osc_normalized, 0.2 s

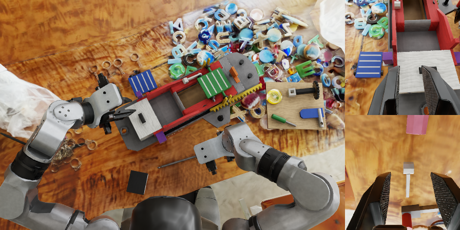R 220 -138 28, 0 2 -100, 93 38 1, 42. L 296 104 152, 33 -70 -63, -90 -43 1, 22. Camera 117 -2 846, 23 1 -97, 4 -100 0

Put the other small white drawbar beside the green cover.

[0.002, 0.000, -0.023, 0.000, 0.000, 0.000, -0.02, 0.000, 0.000, 0.000, 0.000, 0.000, 0.000, 0.47]
